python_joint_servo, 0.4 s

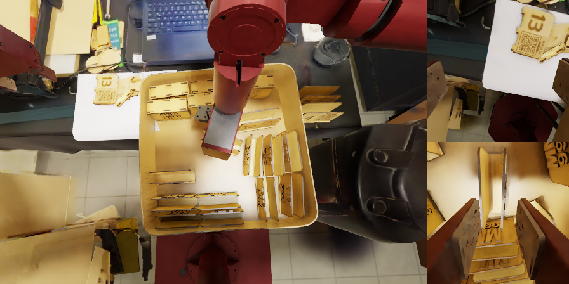R joints 34 103 3 -73 89 92 12, 472 -24 146, -1 0 -100, 96 -28 -1, 24. L joints -20 57 -30 -112 -74 114 -84, 573 370 181, 20 5 -98, 25 -97 0, 74. Base. Head 0 78. Camera 358 1 558, 21 -1 -98, -1 -100 0
right.servo_j([0.586, 1.789, 0.049, -1.282, 1.551, 1.612, 0.216])
right.gripper.move(0.024)
left.servo_j([-0.353, 0.993, -0.527, -1.950, -1.284, 1.994, -1.465])
left.gripper.move(0.074)
base.move(0.000, 0.000, 0.000)
head.move(-0.002, 1.360)

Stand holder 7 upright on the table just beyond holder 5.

right.servo_j([0.578, 1.818, 0.046, -1.260, 1.542, 1.611, 0.236])
base.move(0.000, 0.000, 0.002)
head.move(0.000, 1.359)
